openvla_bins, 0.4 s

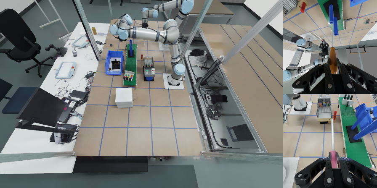R 38 -797 1387, -4 83 55, -100 -2 -4, 20. L -138 -700 1063, 29 -53 80, -94 -32 13, 27. Camera 1032, 5 -49 -87

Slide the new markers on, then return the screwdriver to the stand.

126 89 121 128 130 131 1 128 128 128 128 128 128 0
